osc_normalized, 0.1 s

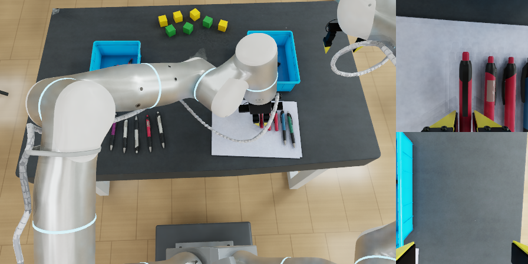R 673 -429 185, 0 0 -100, 0 -100 0, 85. L 491 -187 30, -2 -24 -97, -7 -97 24, 10. Camera 72 58 967, 38 -3 -92, -3 -100 1

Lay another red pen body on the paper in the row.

[0.000, 0.000, 0.000, 0.000, 0.000, 0.000, -1.00, -0.002, -0.001, -0.006, 0.000, 0.000, 0.000, 1.00]
